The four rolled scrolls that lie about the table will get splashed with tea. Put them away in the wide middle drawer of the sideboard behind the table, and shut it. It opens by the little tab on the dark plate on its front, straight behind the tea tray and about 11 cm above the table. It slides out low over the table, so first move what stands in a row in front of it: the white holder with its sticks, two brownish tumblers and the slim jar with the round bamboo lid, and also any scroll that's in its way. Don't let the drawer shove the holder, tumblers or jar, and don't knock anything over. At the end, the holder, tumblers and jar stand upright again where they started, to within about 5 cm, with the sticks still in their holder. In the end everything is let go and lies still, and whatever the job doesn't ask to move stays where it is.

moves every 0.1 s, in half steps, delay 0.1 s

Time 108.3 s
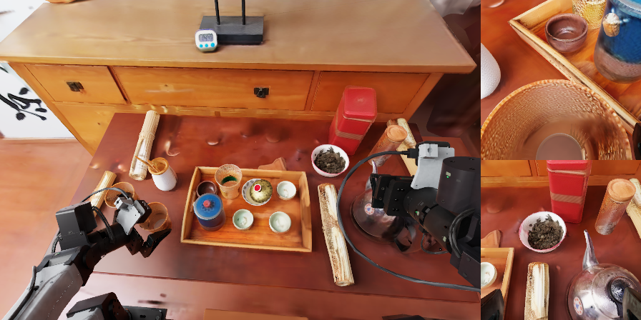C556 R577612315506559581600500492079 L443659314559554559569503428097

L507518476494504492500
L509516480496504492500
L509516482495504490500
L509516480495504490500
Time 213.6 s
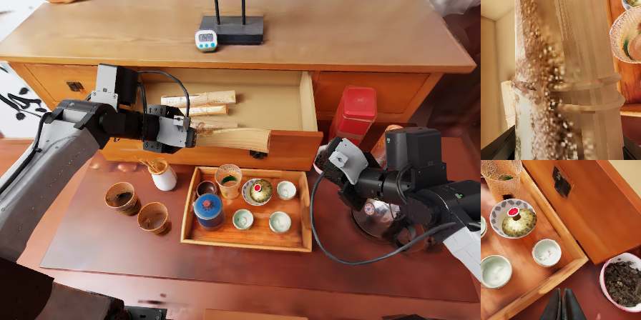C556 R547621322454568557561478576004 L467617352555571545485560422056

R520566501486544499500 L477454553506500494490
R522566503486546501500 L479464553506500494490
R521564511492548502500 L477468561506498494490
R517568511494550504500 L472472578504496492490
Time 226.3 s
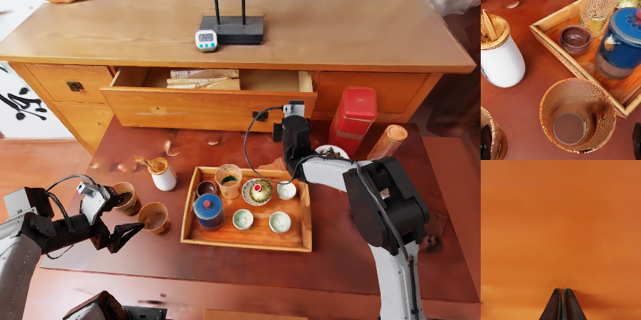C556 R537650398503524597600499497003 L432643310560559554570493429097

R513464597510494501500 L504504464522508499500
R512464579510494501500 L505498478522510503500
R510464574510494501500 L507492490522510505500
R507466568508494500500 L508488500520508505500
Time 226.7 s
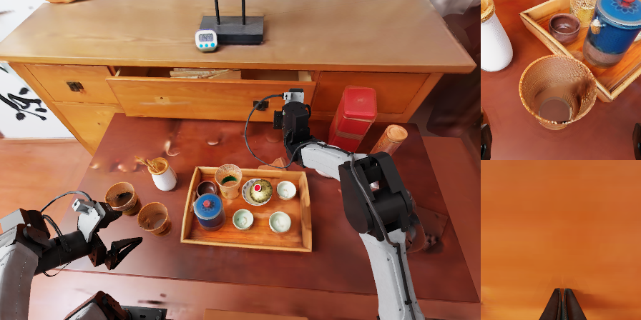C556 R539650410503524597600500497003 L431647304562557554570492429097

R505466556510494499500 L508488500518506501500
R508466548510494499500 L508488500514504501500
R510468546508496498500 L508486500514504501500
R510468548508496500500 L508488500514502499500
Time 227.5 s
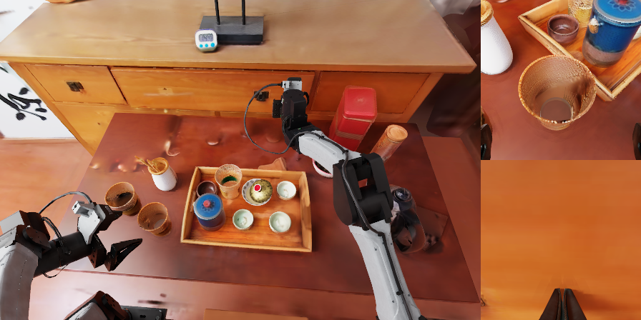C556 R539650422503523597600500497003 L431647304562556555569494428097

R509468528508496498500 L508486502512504501500
R512468529508496500500 L508486502514504501500
R512470529510494499500 L508486502512504501500
R511468527510494499500 L508486502512504501500
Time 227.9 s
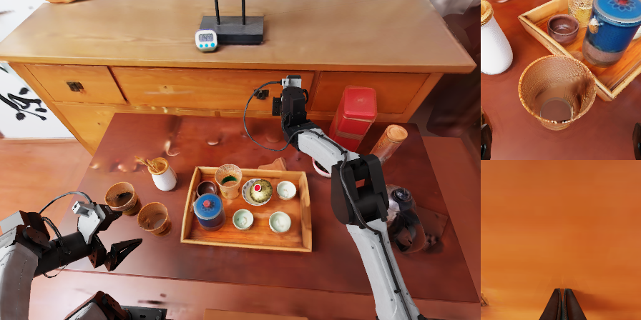C556 R539649424503524597600500497003 L431647304562556555569495428097

R511470521508496500500 L508486502512504501500
R511470517508496498500 L508486502512504501500
R511470515508496498500 L508486502512502501500
R511470513508496500500 L506488502512502501500
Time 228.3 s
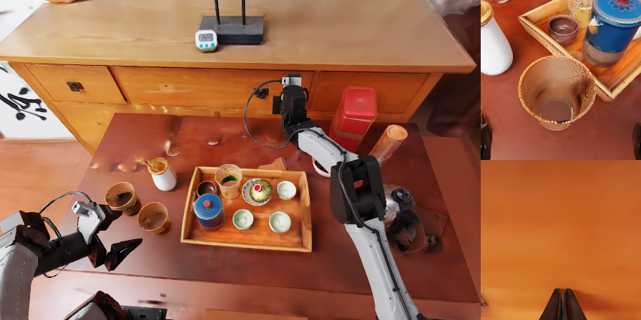C556 R539649426502524597600500497003 L431646304562556555569495428097

R511470513508496500500 L506492500508502500500
R511470513508496500500 L506496500506502500500
R511470513508496500500 L506496498
R511470513508496500500 L506496498
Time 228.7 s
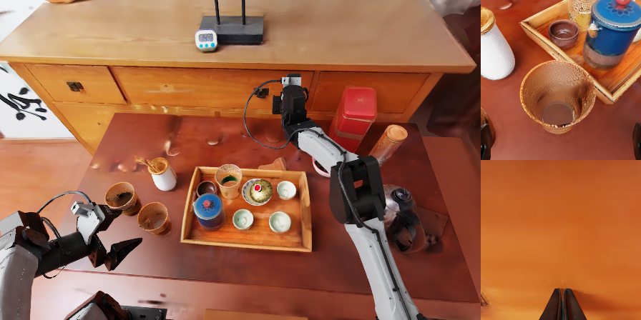C556 R539649426502524597600500497003 L431645304562555556569497427097

R511470513508496500500 L506496498
R511470513508496500500 L506498500
R511472511508498500500 L504498500
R510474509508498500500 L504498498
R510472509508498500500 L504496500
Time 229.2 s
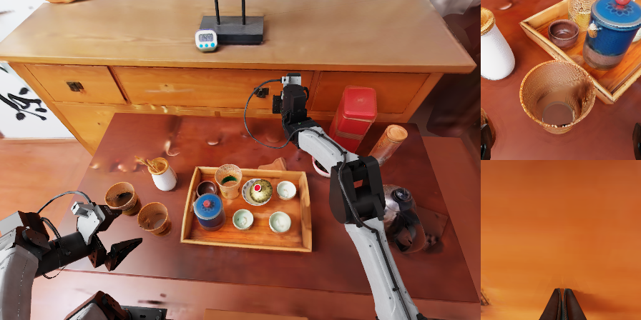C556 R539649426502524597600500498003 L431645304562555556569498427097

R510474509508498500500 L506496500
R510474509508498500500 L506496500
R510474509508498502500 L504496500
R510474509508498502500 L504496500
R510474509508498502500 L504496500
R510474509508498502500 L504496500
R510474509508498502500 L504496500
R510474509508498502500 L504496500
R510474509508498502500 L504498498
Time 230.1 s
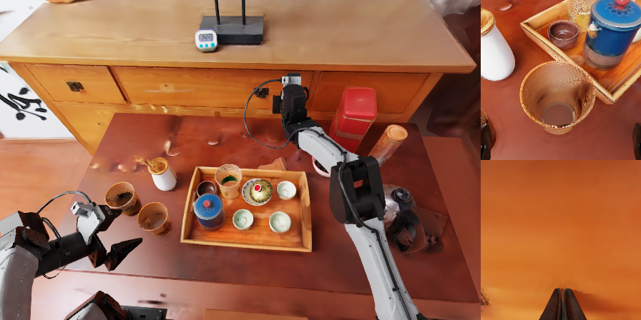C556 R539649426502524597600499499003 L431645304562554557568498427097

R510474509508498502500
R510472509508498502500
R510474509508498502500
R510474509508498502500
R509470488508498502500 L496520494498500498500
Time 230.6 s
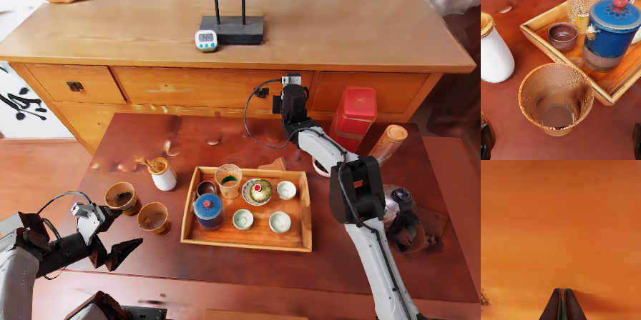C556 R539649426502524597600499499003 L432645304562553557568499427097

R508466466508498502500 L491538488496496498500
R513458437 L493554490496494498500
R512428421 L496558496498492500500
R506400430510500501500 L500550498496492498500
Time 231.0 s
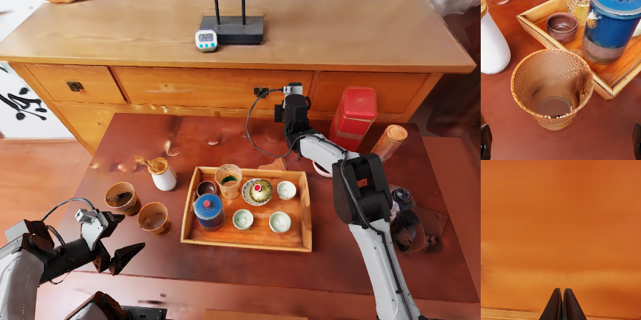C556 R541655420501525597600499499003 L432651302562553558569498428097

R504392430512500501540 L506532506494490496500
R504408422510500501540 L511520515496490498500
R507424412506500500540 L515514521494490496500
R505438434506500500540 L513512511488490493500
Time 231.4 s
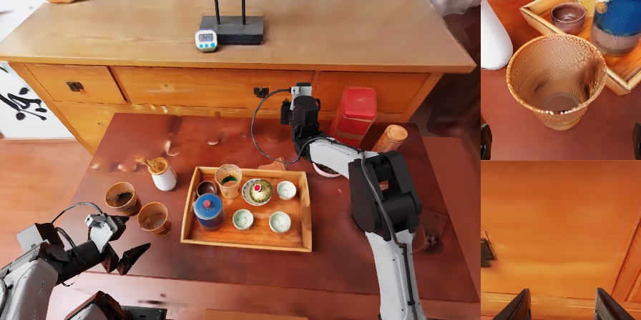C556 R544645409501523597600499499049 L432656305559552561570504429097

R505436432506500500540 L513514511486490491500
R506434422506500500523 L511518517488490495500
R509432409504500500508 L515518519490490497500
R503430432508500502500 L509518512486488497500
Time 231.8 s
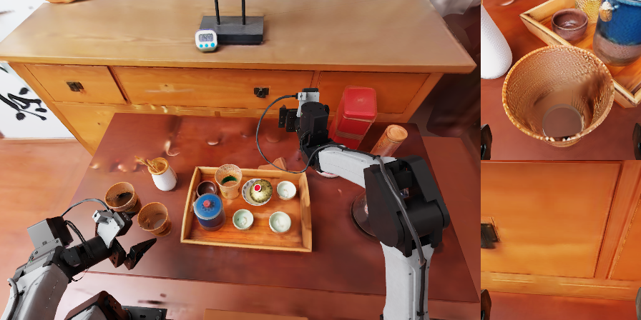C556 R547642399501525597600499499096 L435657308560551562571504429097

R508432431508498502500 L507518512486488497500
R516446421504498500500 L505518516488490499500
R521454409500498500500 L507520516488490499500
R514450429 L503518510488490499500
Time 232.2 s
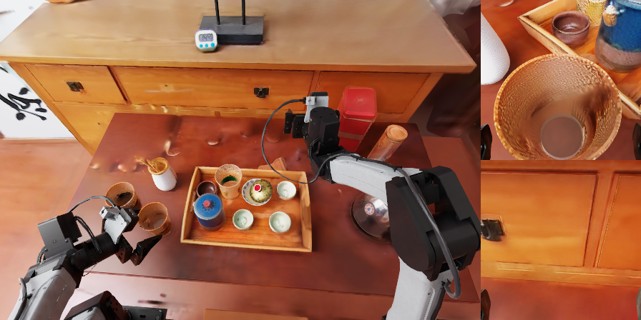C556 R549637388501525597600499499097 L438658310559551563571503430097

R521456433502496500500 L501518510488490499500
R532470426498494498500 L501518512490492501500
R546478416494492498500 L503518514492492500500
R539472436498494498500 L500518508490492501500
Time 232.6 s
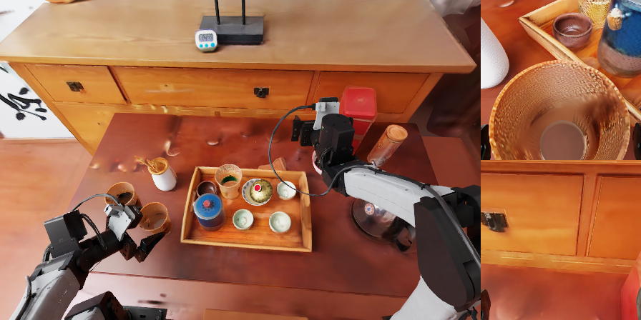C556 R553633378499527596600499501097 L439659312559551563572502431097

R543472444498492500500 L500518508490492501500
R551484441494490498500 L499516510492492502500
R565492435490490497500 L501516510492492502500
R545486450496492498500 L498514508492492502500
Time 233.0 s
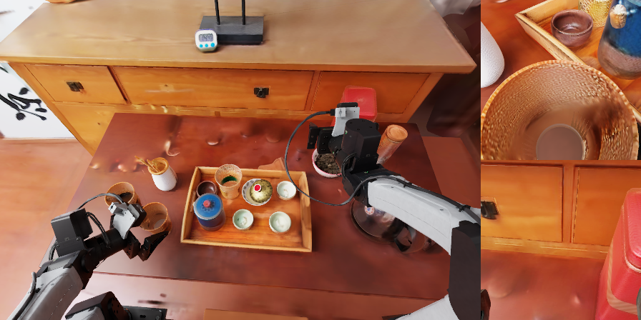C556 R563632370498532595600499503097 L441661313559551562572500431097

R542486458496488498500 L496514508492492502500
R552496457492486498500 L496514508494492502500
R570502454490486499500 L499514510494494502500
R546492464496486498500 L496512506494494502500
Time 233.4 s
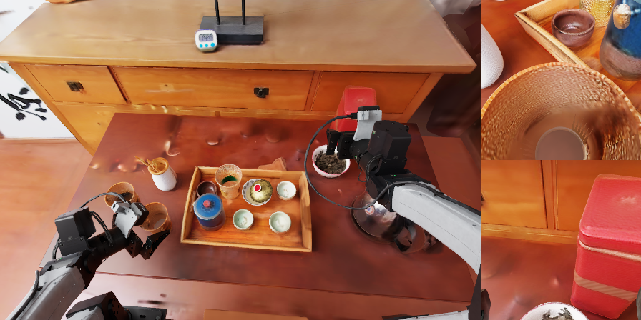C556 R574632365496538592600499505097 L441662314559552562572500431097

R540494468496484498500 L494510506494494502500
R547500470494482498500 L494508506496494502500
R567498471492482496500 L494508506496494502500
R545486478498484496500 L494508504496494502500
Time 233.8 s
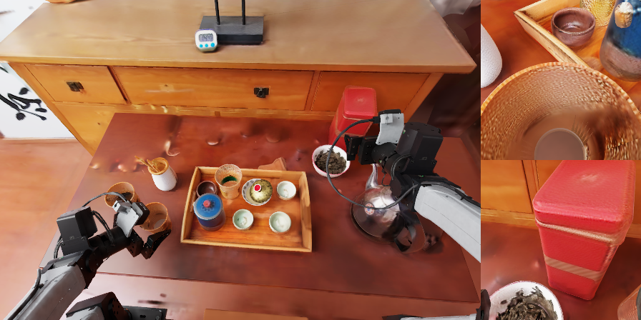C556 R584634361493543590600500508097 L442662314559552562573499431097

R540472490504480496500 L494508502496494502500
R546472496502480496500 L494508504496494502500
R566482495498480496500 L494506504496494502500
R546490498500482496500 L494504504496494502500
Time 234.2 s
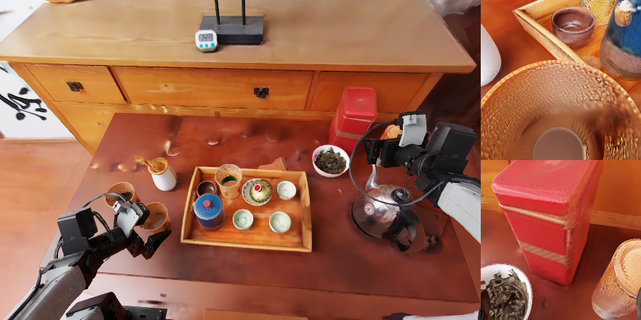C556 R597635358489549586599501513097 L442663314559552562573499431097

R540494498500482498500 L494506504496494502500
R536494500498482498500 L494506504496494504500
R542492500500484498500 L494506504496494504500
R536490500502484496500 L494504504496494504500
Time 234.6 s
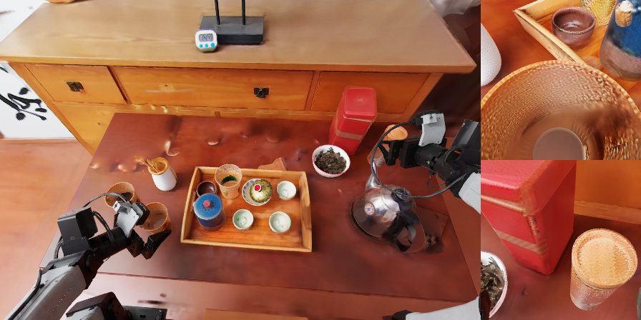C556 R607636358484553583598502517097 L442663314559552562573499431097

R526490501502486496500 L492504504498494502500
R512488501504488496500 L494504504498494502500
R510488501504490498500 L494504504496494502500
R510492499502490498500 L492504506498494502500
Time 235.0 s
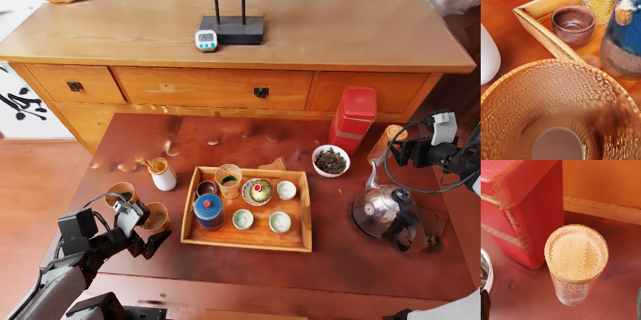C556 R613637358481554582598502521097 L442663314559552562573498432097

R514492501500492498500 L492502506498496502500
R512492499502492498500 L494502506498496502500
R512492501502494498500 L494502506498496502500
R512492499502494498500 L494502506498496502500
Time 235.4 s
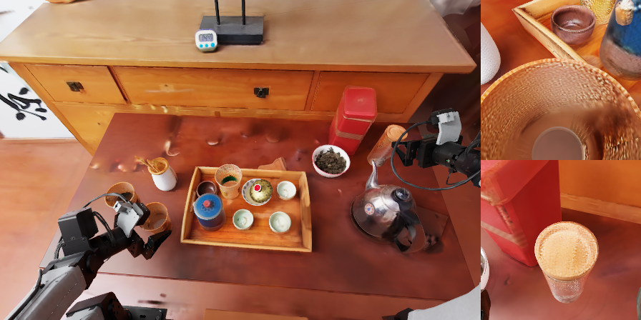C556 R615637358479555581597502523097 L442663314559552562573498432097

R506492500502494498500 L492502506498496502495
R500490500504494498500 L492502506498496502495
R496490500 L494502506498496502491
R496492500 L494500506498496502491
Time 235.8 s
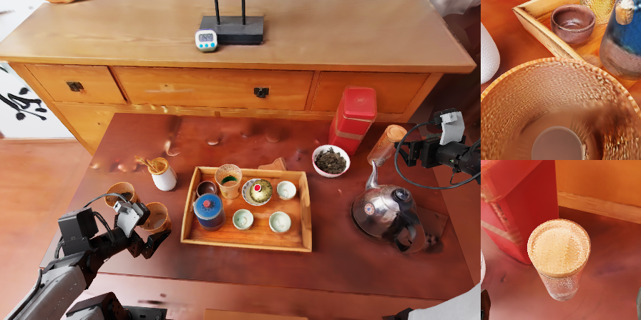C556 R617637357479555580597502524097 L442663314559553561573498432093

R498492500 L492500506498494502491
R498492500 L492500506498496504491
R498492500 L492500506498496504491
R498492500 L492500506500496504491
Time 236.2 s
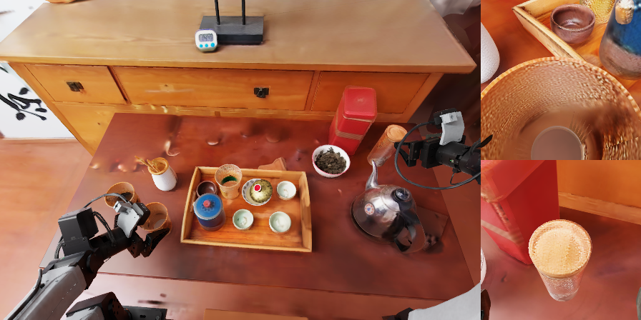C556 R617637357478555580597502525097 L442663314559553561573498432079

R498492500 L492498508500496504491
R498492500 L492498508500494504491
R500494502 L492498508500496504491
R500494502 L492500508500496504495
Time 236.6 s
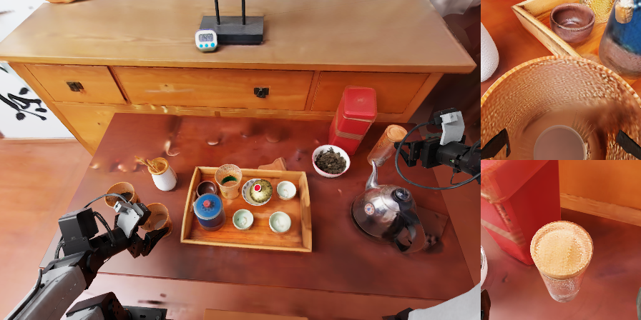C556 R617637357477555581597502526097 L442663314559553561573497432071

L492498508500496504495
L492498508500496504495
L492496508500496504506
L492496508
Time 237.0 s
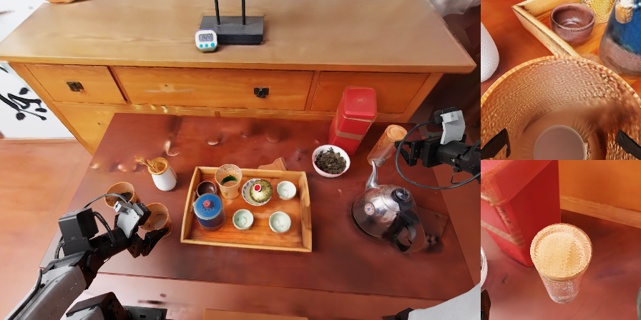C556 R617636358477554581596501526097 L442663314559553561573498432070

L492496508
L492496508
L492496508
L492496508
L492496508
L494496508
L494496508
L494496508
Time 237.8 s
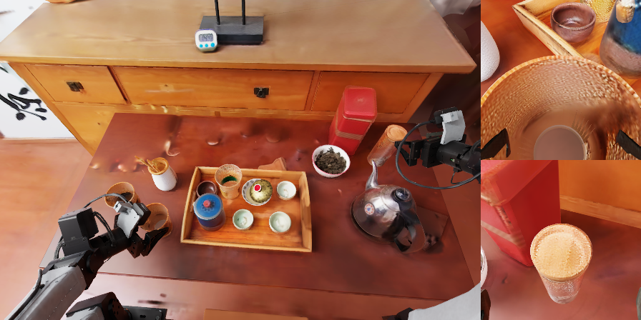C556 R617636358477554581596501526097 L442663314558553561573498432071

L494496508
L494496508
L494496506
L496496506
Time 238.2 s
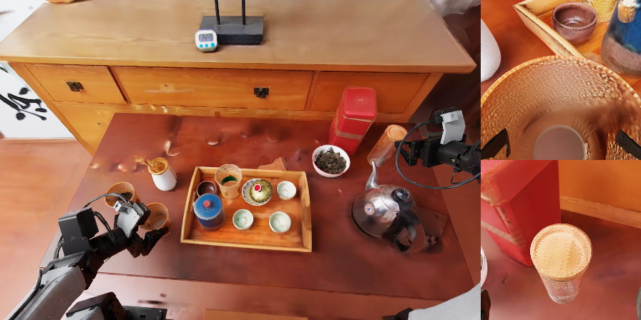C556 R617636358477554581596501526097 L442663314558554561574498432071

L496496506
L496496506
L496496506
L496496506
L496496506
L496496504
L498496504
L500496502
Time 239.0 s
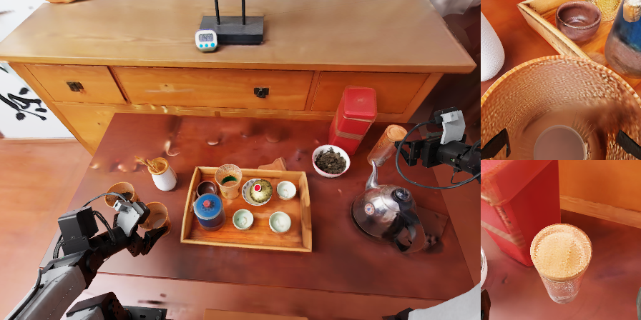C556 R617636358477554581596501526097 L441663314557554562574499433071

L500496502
L500496502
L500496502
L500496502
L502478504
L502458504
L509430510
L517402521510502497500
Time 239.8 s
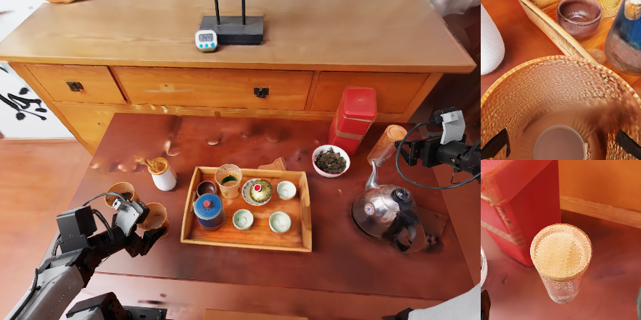C556 R617636358477554581596501526097 L440662313555558560575497434071

L530382537514502497500
L540374546512500497500
L553378557506498496500
L560384567504494496500
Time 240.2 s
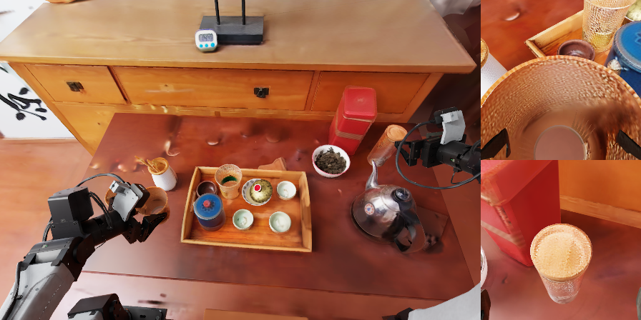C556 R617636358477554581596501526097 L445645319555556562574502432071

L566404579500492496500
L571416586500490496500
L564436585500488496500
L556448577504488496500
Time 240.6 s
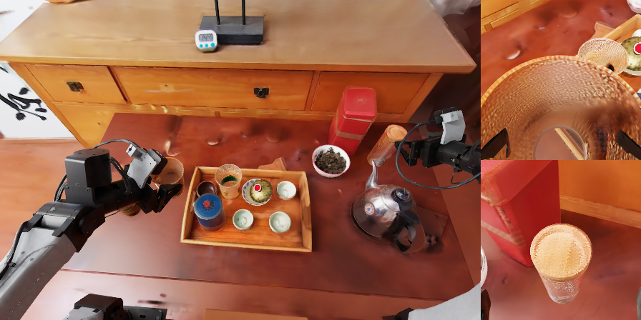C556 R617636358477554581596501526097 L458631331555557561573503432071

L552456571504488496500
L537464552504492496500
L541468554504494496500
L547470560506496496500
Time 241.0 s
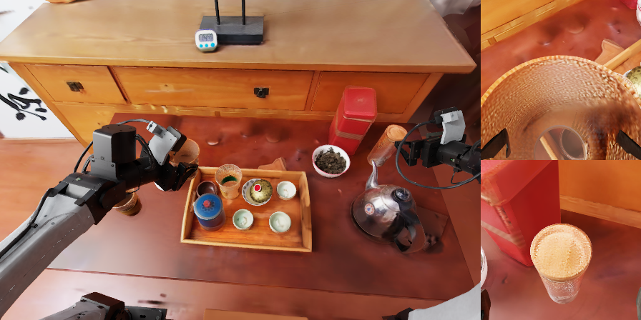C556 R617636358477554581596501526097 L466627341552558563576503435071

L562470569506496496500
L547474552506496494500
L547478552506496494500
L551480557506496494500
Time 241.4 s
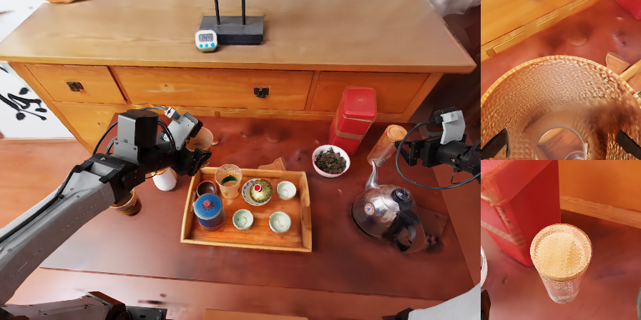C556 R617636358477554581596501526097 L473627349551558563577503436071

L564482567506498494500
L549484550506498494500
L549488548506498494500
L555490553506498494500
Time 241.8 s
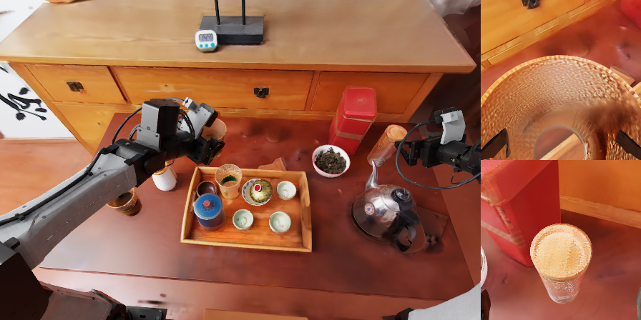C556 R617636358477554581596501526097 L482628358550559564577503437071

L567492565508498494500
L550494547506498494500
L550498545504498494500
L555498551506496494500
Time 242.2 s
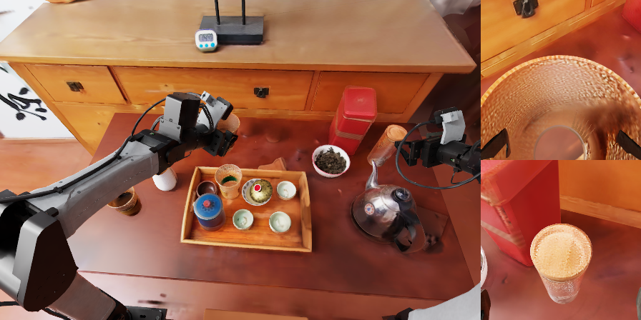C556 R617636358477554581596501526097 L490631366550558564578503437071

L567500561506498494500
L550502541504498494500
L548506542504498494500
L554504547506496492500
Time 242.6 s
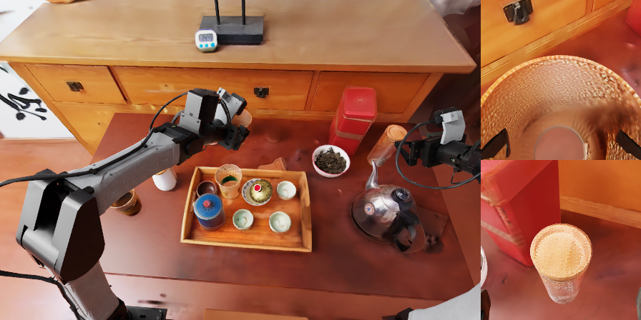C556 R617636358477554581596501526097 L498635373549559564578502438071

L567508559508498492500
L552506539504498494500
L550514537504498494500
L554512545504498494500
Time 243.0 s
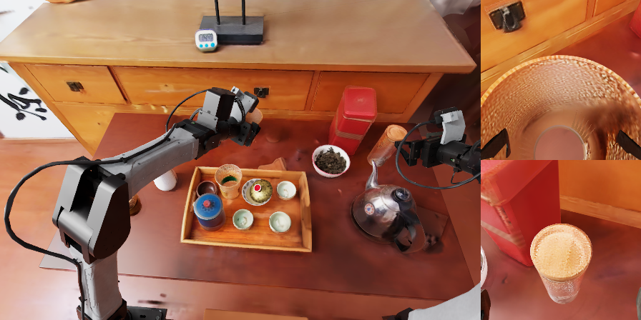C556 R617636358477554581596501526097 L506640380549558565579502439071

L565518553506498492500
L550514537504498494500
L548522534502498494500
L554520539504498494500
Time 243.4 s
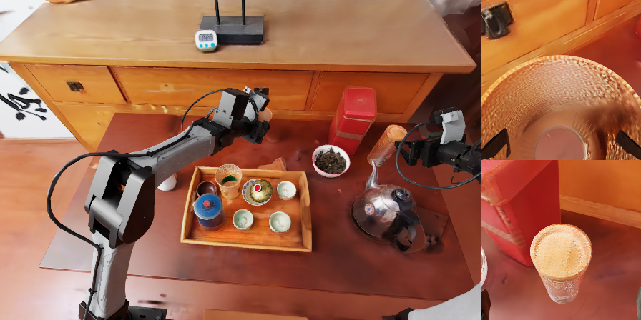C556 R617636358477554581596501526097 L514646386549558565580501439071

L562524547506498494500
L546522532
L541534526
L542534530502498494500
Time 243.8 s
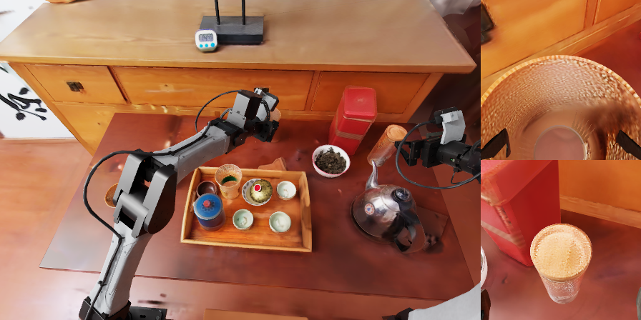C556 R617636358477554581596501526097 L521651392549557566580501440071

L540526532504498494500
L535532524502498494500
L529532517
L525526515504500494500
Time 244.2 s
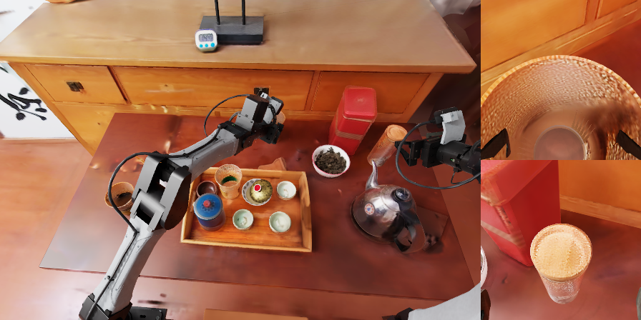C556 R617636358477554581596501526097 L527660396548557566581501441071

L519510513504500494500
L517504511504500494500
L514506509504500496500
L514514507
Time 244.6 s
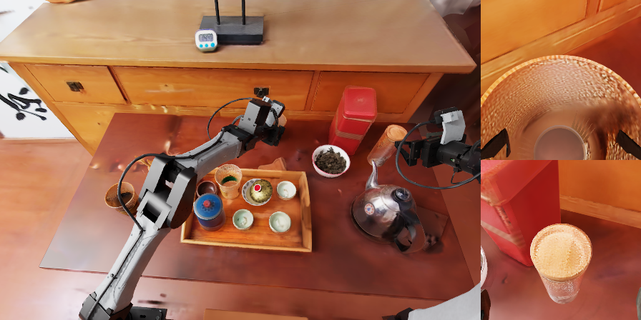C556 R617636358477554581596501526097 L528663397548557566581500441071

L514518505
L512524503
L510530501
L510534499
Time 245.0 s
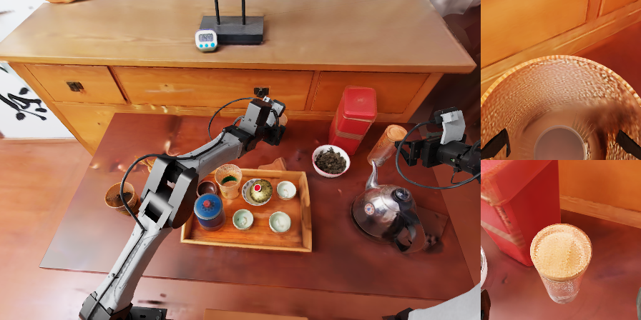C556 R617636358477554581596501526097 L529663398549555568581501441071

L508536498
L506536496
L506536496
L506536496
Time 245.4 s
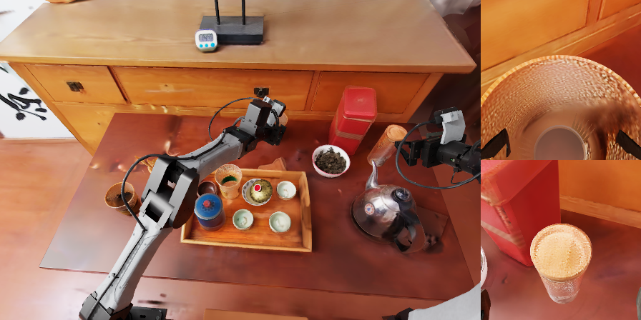C556 R617636358477554581596501526097 L529663399549554568581500441071

L506536496
L506536496496502500528
L506536496496502500528
L506536496496502500515
L506536494
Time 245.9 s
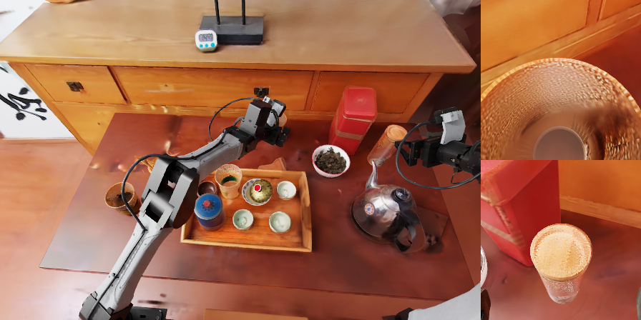C556 R617636358477554581596501526097 L529663399549554569581501441097

L506536494
L504538494
L504538494
L504538494
L504538494
L504538494
L504538494
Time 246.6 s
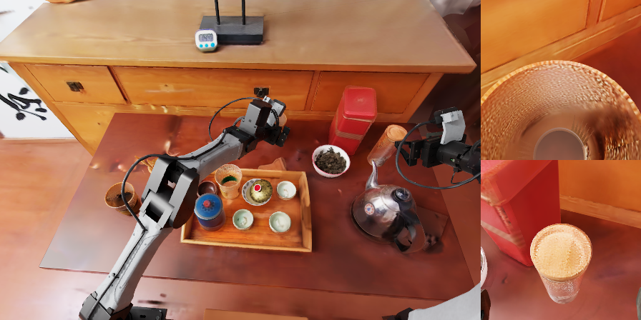C556 R617636358477554581596501526097 L530663399549553569581501441097

L504536492494502502500
L504526494
L504514494
L504504496
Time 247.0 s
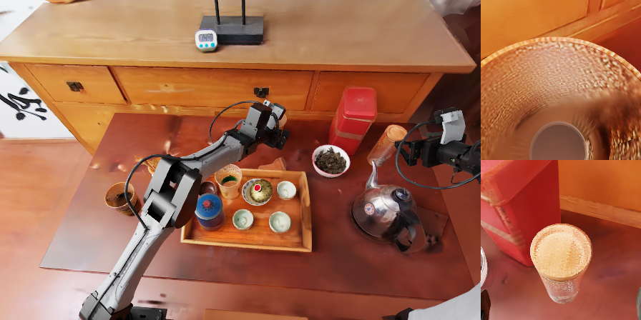C556 R617636358477554581596501526097 L529667399549555568581500441097

L502502496
L502502496
L502502496
L502504496
L502504496
L502504496
L502504496
L502502496
L502502498
L500502498
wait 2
L489488489
L477472477
L458438454
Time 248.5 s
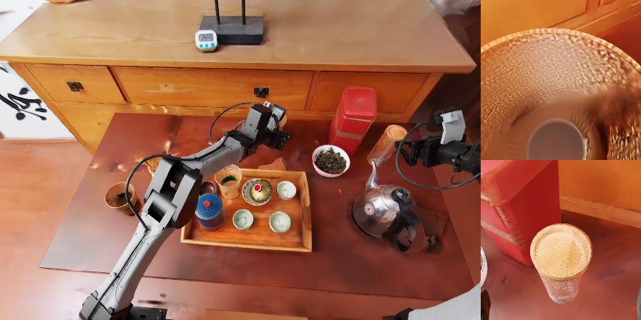C556 R617636358477554581596501526097 L529671397548557567581500441097

L449372445506500494500
L466348470513500489500
L462338462517498487500
L447370437512498491500
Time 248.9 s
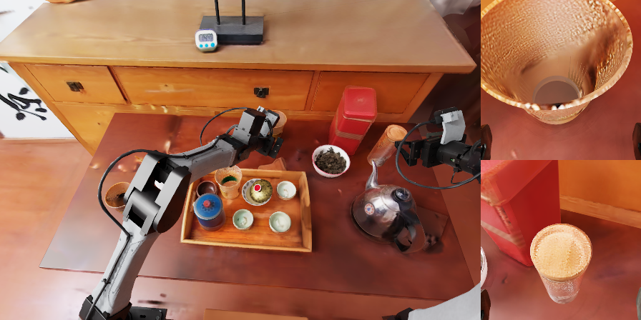C556 R617636358477554581596501526097 L523663389547559566581500441097

L434412421
L440420429504496494500
L445424435506496494500
L460438454506496494500
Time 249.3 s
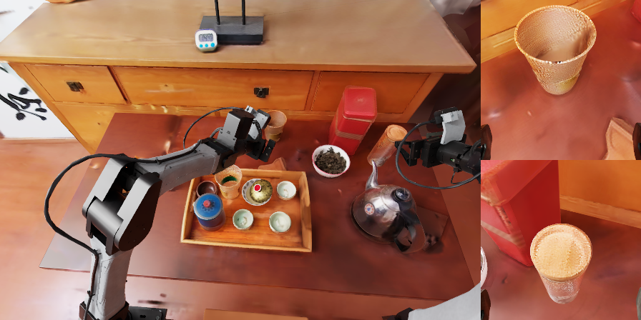C556 R617636358477554581596501526097 L514654376548558566581500442097

L458442454506496496500
L451446446506494496500
L441446437506494496500
L456442456508494494500
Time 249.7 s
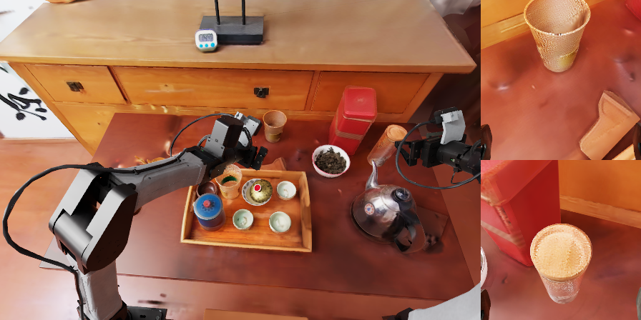C556 R617636358477554581596501526097 L507651367547559566582499443097

L452444458508494494500
L442454453506492496500
L429458444504490498500
L444454463508492496500
